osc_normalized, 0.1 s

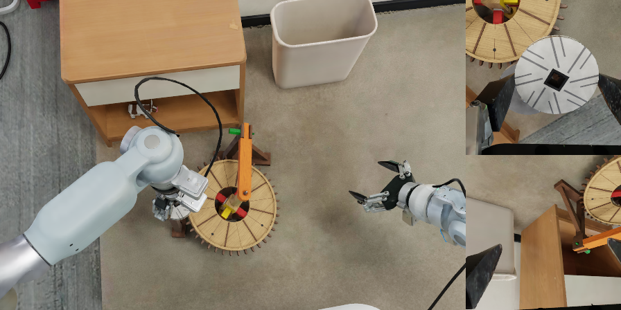R 393 -294 297, 59 40 -70, -56 83 0, 99. L 411 136 286, -4 -2 -100, -78 62 2, 74. Camera 97 64 1443, 33 -6 -94, -18 -98 0

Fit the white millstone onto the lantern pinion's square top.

[0.000, 0.000, 0.000, 0.000, 0.000, 0.000, -0.98, 0.087, 0.011, -0.003, 0.002, -0.021, -0.020, 0.36]
